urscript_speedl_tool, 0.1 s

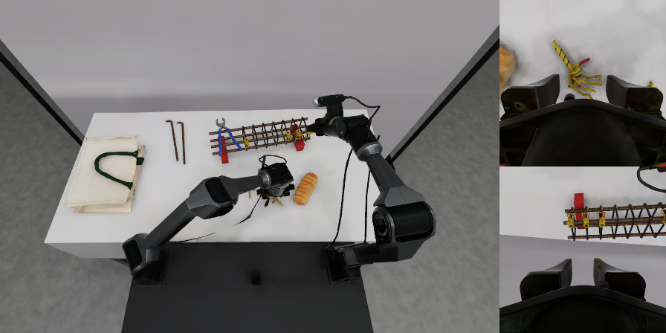R 245 679 559, -8 77 63, -99 1 -13, 24. L 107 973 442, -3 99 13, -99 0 -17, 57. Camera 1003, 1 86 51, 100 -1 0

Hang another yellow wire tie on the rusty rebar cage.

speedl(in_tool([0.000, 0.000, 0.000, 0.00, 0.00, 0.00]), a=5) # right
rq_move(190) # right
speedl(in_tool([0.005, 0.004, 0.017, 0.00, 0.00, 0.00]), a=5) # left
rq_move(107) # left
